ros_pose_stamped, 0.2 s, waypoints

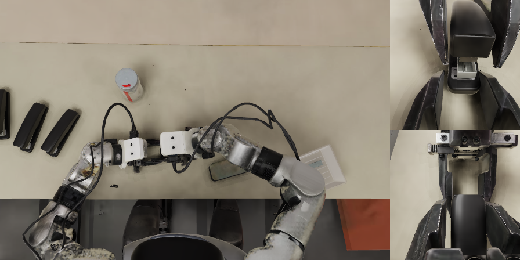R 233 39 38, -13 69 -71, 99 16 -3, 32. L 234 48 9, 13 -91 -38, -99 -14 0, 29. Camera 153 -2 855, 16 -3 -99, 3 -100 3
right_pose: {position: {x: 0.2326, y: 0.0393, z: 0.0378}, orientation: {x: -0.605, y: -0.700, z: -0.237, w: 0.296}}
right_gripper: {position: 0.0322}
left_pose: {position: {x: 0.2340, y: 0.0482, z: 0.0090}, orientation: {x: 0.629, y: -0.544, z: 0.419, w: 0.364}}
left_gripper: {position: 0.0288}

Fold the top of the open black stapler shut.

right_pose: {position: {x: 0.2345, y: 0.0405, z: 0.0410}, orientation: {x: -0.600, y: -0.703, z: -0.244, w: 0.294}}
right_gripper: {position: 0.0435}
left_pose: {position: {x: 0.2341, y: 0.0483, z: 0.0090}, orientation: {x: 0.630, y: -0.543, z: 0.419, w: 0.363}}
left_gripper: {position: 0.0000}
